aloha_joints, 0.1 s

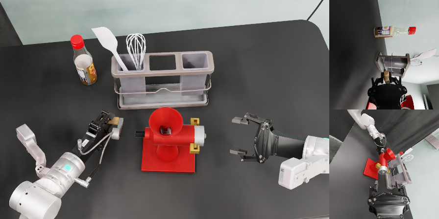R joints 0 62 -23 -104 0 -24 26, 405 -156 144, 48 81 -35, 69 -11 71, 62. L joints -2 26 17 -87 -110 20 4, 518 125 70, 80 -55 -24, 20 -13 97, 19. Camera 100 42 841, 49 -6 -87, -13 -99 0
[-0.032, 0.457, 0.288, -1.518, -1.919, 0.357, 0.078, 0.26, -0.007, 1.075, -0.398, -1.818, -0.006, -0.421, 0.446, 0.88]

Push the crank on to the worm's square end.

[-0.004, 0.412, 0.269, -1.537, -1.938, 0.334, 0.080, 0.00, -0.006, 1.076, -0.397, -1.817, -0.004, -0.423, 0.448, 0.88]
